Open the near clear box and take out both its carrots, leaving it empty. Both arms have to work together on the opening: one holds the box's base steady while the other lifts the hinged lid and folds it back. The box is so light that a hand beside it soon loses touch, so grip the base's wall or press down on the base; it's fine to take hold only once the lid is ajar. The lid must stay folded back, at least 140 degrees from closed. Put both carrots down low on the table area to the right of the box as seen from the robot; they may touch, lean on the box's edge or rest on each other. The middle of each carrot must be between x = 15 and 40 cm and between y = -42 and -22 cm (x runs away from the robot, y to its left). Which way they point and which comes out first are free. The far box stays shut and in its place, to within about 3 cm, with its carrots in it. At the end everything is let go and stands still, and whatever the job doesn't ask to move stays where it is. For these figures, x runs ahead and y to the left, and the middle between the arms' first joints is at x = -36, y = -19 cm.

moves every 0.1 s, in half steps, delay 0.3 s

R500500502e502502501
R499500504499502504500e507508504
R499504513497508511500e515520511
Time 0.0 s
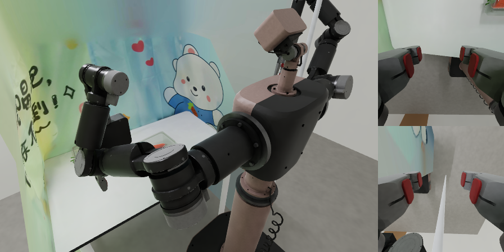C534 R619606516498600502575501567103e664541495 L433652383498600502576500565103e433600350

R499508521494512516500e523530517
R500510527491516521500e527540520
R504514532487520524500e534550523
R509520537484526527500e538560522
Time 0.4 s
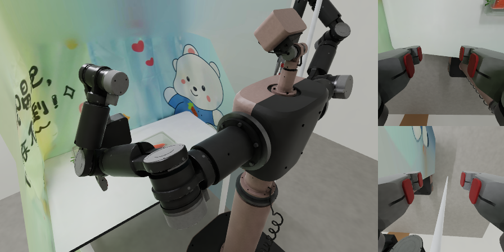C534 R618607519490600500578508562104e667545497 L433652383498600502576500565106e433600350

R518528539481532531500e546572520
R528538540477538532500e553584514
R539550536471544534500e553590506
R550564529467548535500e555600497
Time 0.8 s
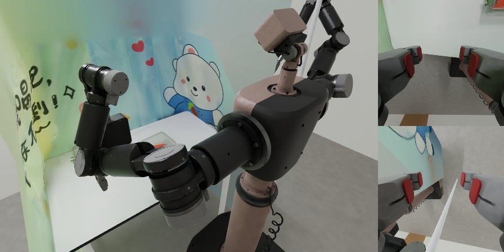C534 R620611528469595493585531544105e675557501 L433652383498600502576500565106e433600350

R562578520463552536500e554606485
R571590505459556535500e553608471
R575600486453558534500e551608457
R576608465449562535500e546606442
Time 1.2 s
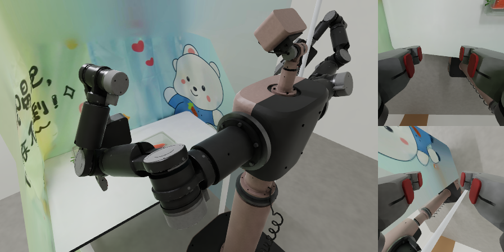C534 R631625535443581488582558502105e686577500 L433652383498600502576500565106e433600350

R574612441447564535500e543606424
R571612419444564534500e538598409
R558604400443562536500e529586400
R546594384443562538500e521578390
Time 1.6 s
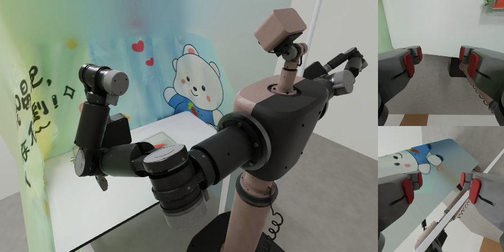C534 R648648528420560493553565446105e695599488 L433652383498600502576500565106e433600350

R531580373445564538500e510570380
R518564368447562537500e501560374
R503542376456560539500e492542381
R494524380458560541500e485528380
